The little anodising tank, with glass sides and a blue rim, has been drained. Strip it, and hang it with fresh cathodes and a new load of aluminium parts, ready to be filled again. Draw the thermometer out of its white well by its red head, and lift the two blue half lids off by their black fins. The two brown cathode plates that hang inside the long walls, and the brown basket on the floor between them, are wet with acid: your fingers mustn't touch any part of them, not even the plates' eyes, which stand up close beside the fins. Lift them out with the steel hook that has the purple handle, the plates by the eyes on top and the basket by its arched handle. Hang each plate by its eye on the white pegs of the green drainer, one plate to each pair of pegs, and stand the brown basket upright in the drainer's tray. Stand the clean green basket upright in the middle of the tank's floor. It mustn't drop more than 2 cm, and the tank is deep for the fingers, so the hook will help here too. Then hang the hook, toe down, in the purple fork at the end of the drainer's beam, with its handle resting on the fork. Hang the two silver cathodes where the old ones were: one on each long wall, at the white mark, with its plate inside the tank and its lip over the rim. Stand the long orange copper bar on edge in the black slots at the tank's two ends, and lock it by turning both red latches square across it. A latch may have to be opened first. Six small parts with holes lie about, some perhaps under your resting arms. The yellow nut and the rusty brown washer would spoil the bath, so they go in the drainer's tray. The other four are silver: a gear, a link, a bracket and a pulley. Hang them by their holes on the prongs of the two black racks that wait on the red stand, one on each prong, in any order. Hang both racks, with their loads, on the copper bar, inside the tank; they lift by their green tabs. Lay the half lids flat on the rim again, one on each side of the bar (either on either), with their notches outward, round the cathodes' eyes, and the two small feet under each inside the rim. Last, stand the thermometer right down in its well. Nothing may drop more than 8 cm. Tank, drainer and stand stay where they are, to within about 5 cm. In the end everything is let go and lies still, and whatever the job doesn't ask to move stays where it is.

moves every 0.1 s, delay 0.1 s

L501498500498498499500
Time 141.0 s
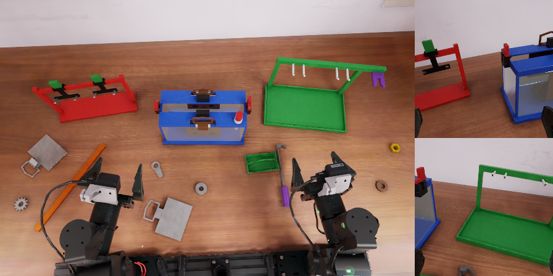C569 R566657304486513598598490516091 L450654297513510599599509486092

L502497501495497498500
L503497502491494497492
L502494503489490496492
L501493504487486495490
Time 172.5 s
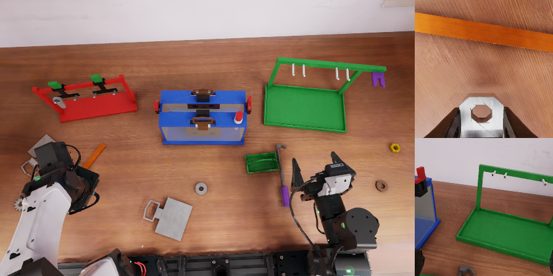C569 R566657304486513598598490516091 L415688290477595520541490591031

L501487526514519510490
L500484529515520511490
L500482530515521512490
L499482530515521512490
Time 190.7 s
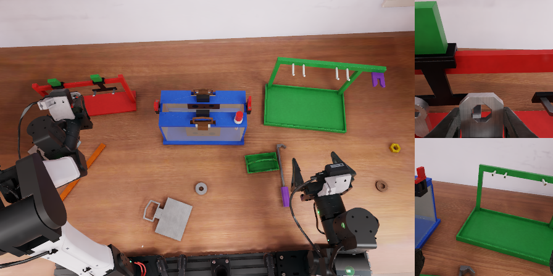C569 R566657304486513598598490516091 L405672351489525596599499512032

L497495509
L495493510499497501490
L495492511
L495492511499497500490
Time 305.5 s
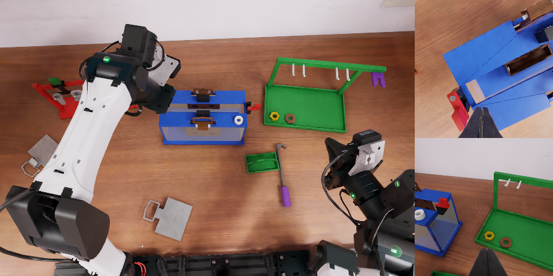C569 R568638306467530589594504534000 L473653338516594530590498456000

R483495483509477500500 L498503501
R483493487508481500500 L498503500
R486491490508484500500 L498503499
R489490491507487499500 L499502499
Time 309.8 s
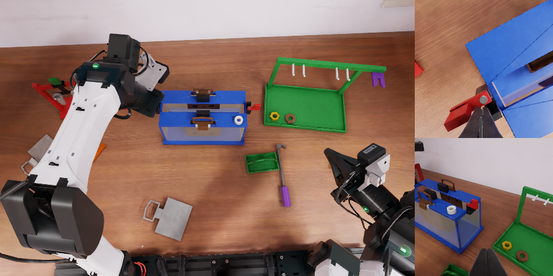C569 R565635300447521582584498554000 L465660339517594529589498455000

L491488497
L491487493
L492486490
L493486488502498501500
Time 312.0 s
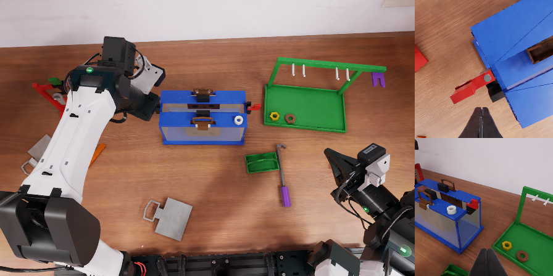C569 R565635300447521582584498554000 L463659336515594530590500456000

L500498502
L500499502
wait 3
L501489502
L501479504
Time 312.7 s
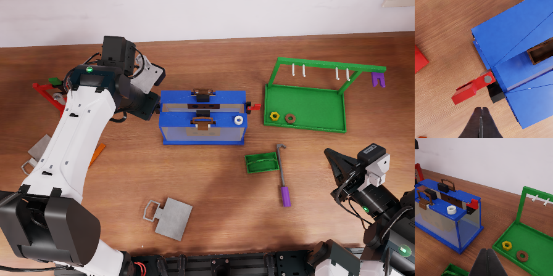C569 R565635300447521582584498554000 L463658336515595529590500456000

L505467506503498499514
L509463506504496499507
L523471503506491497522
L535480502508486495518
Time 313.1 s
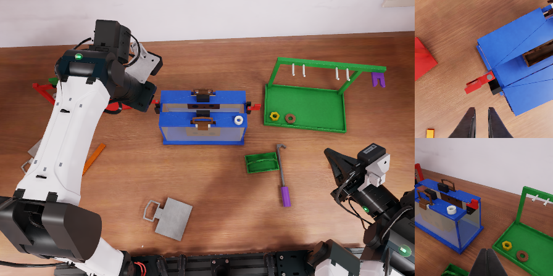C569 R565635300447521582584498554000 L464647339514593533591501459016

L534488498507487495510
L532497498505485495524
L531504500503483496523
L533509501502482496511
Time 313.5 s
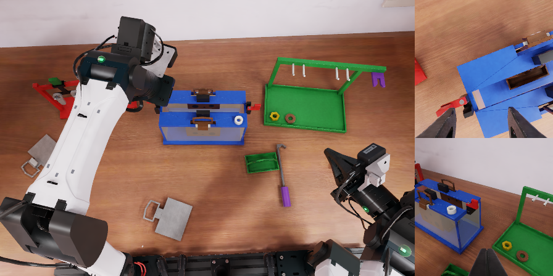C569 R565635300447521582584498554000 L476645342515590542595499469049

L536504503503482495514
L535501506505481495514
L534498508506481495507
L536497509507481495500
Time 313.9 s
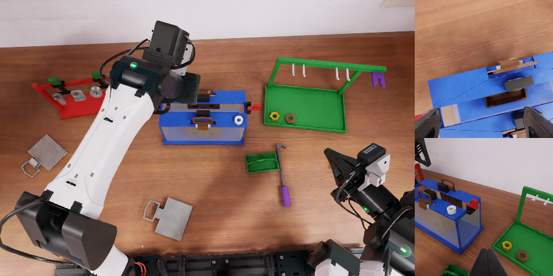C569 R565635300447521582584498554000 L489645343512587548598496482063

L534496510507481495500
L524498508505484496500
L513508504501488499500
L505513503499491500500
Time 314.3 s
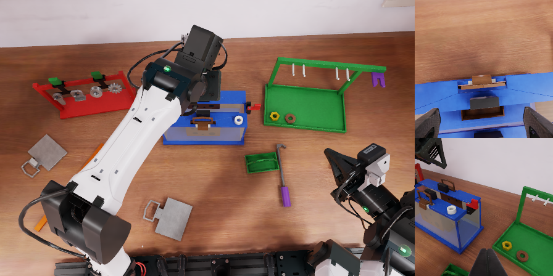C569 R565635300447521582584498554000 L497646346508584553600494495063

L504515501497494501500
L505513500498497501500
L505510499498498501500
L505508498498499501500
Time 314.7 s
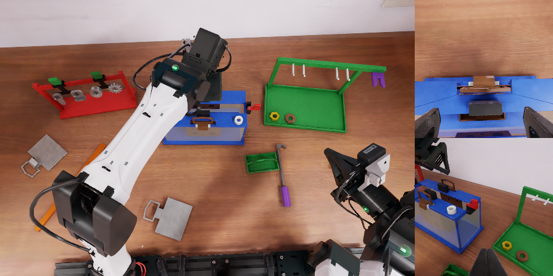C569 R565635300447521582584498554000 L497650347505586550600495500063

L505509498498499501500
L504510498497499500500
L504508498
L504506496499500501500
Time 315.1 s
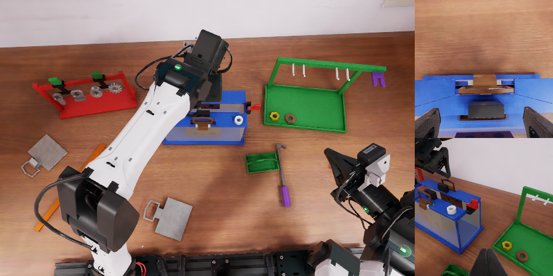C569 R565635300447521582584498554000 L497653347504588548600496500063

L503504494
L503504494
L503504494
L502504494
L503504494
L502503495
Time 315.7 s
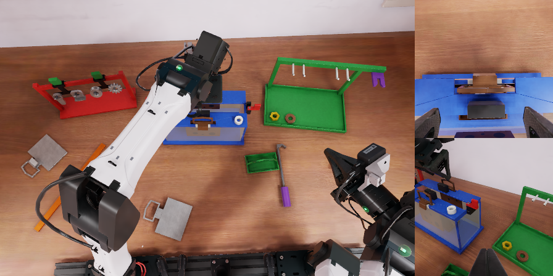C569 R565635300447521582584498554000 L497654346503588547600496500063

L502502496
L501502496
L501502496
L501502496
L501502495
L501502495
L501499496
L501497497
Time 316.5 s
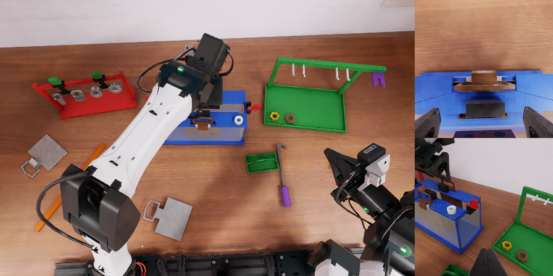C569 R565635300447521582584498554000 L498655346503588547600497500063

L501497498
L501497498
L501497498
L501497498
L501497498
L501498498
L500497498
L499497499
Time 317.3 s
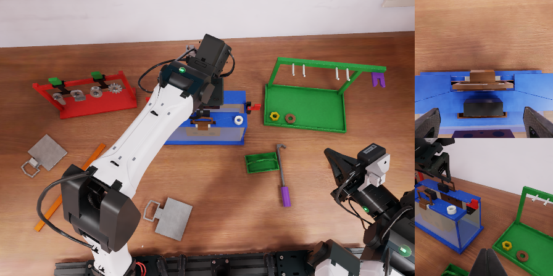C569 R565635300447521582584498554000 L498655345503588547600497500063

L499497499
L499497499
L501511498497500502500
L502522498495500503500
L502525498494500504500
L501531498493500504500
L501531498492500503500
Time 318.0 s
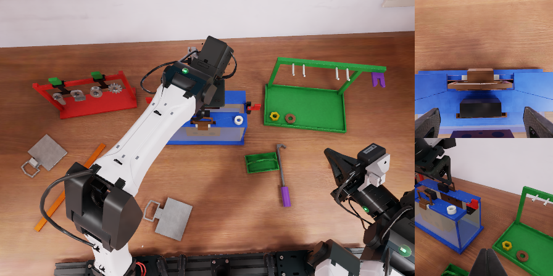C569 R565635300447521582584498554000 L499658345501589545600498500063

L499529498492500503500
L499527498492499502500
L499512499496500501500
L499496500501500499500
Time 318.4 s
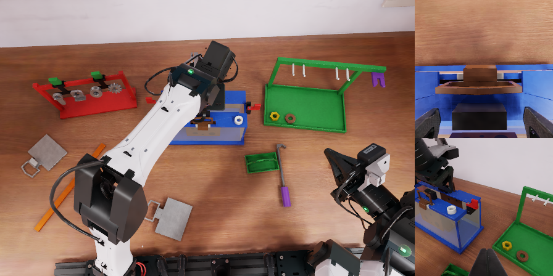C569 R565635300447521582584498554000 L499664345499591541600501501063

L499494500
L499494500
L498494499
L498493500
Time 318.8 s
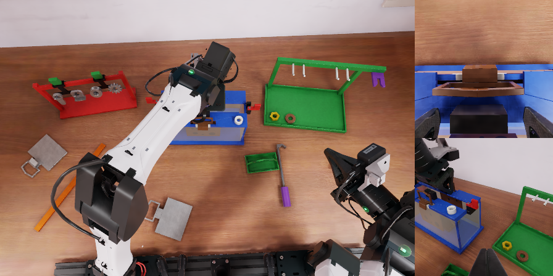C569 R565635300447521582584498554000 L499664345499591541600500501063

L498493500
L499493500
L498493500
L498493500
L499493500
L499493500
L498493500
L499493500
L499493500
L499493499
L499494499
L499494499
L498494499
L498494499
L499493499
L499493499
L498493499
L499493499
L499493499
L499493499
L499493499
L498493499
L498494499
L499495500
L499498500
hold
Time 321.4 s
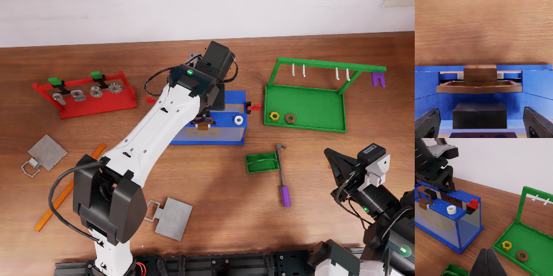C569 R565635300447521582584498554000 L499663345500591542600500501063

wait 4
L499499499500501500460
L500499499500501500460
L500499500500501500460
L501499500500501500466
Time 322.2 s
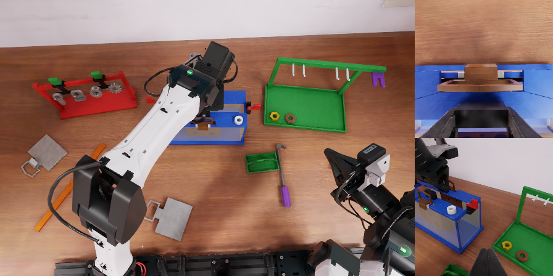C569 R565635300447521582584498554000 L499663345500591542600500501035

L501499500500501500466
L501499500500501500466
L501490501502501498490
L501482502504501497490
L502471501508501497490
L504463500510502497490
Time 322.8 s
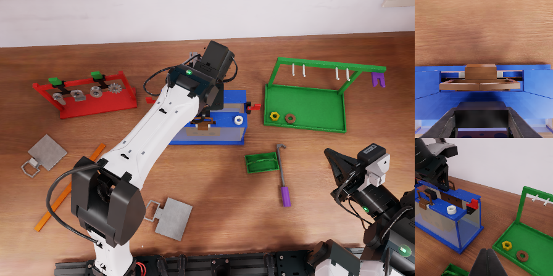C569 R565635300447521582584498554000 L499659345501590544600498500036

L502458500511501496490
L502458500512501496490
L497467492509500498490
L491477483505500500490
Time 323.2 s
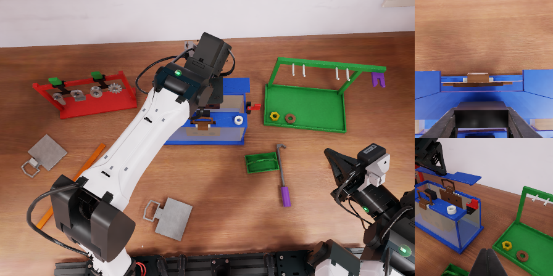C569 R565636300447521582584498554000 L499646344507583555600493499036

L484490472499500501490
L481499466496499502490
L480503465494499502490
L480504466494499501490
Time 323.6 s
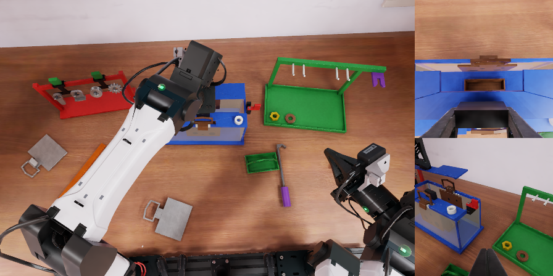C569 R565636300447521582584498554000 L493643334505585553600494499036

L479504466495498501490
L479505464494498501490
L485504474495499501490
L487511476496499500490
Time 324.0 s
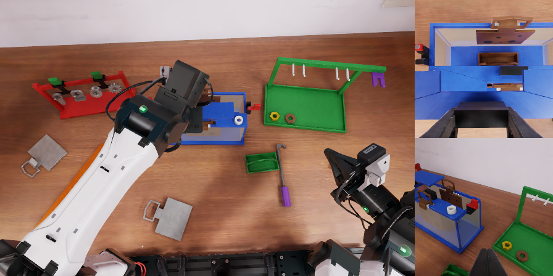C569 R565636300447521582584498554000 L486643322503587549600496500036

L486520474496499501490
L484526470495499501490
L488529477496499500490
L491535483497499500490
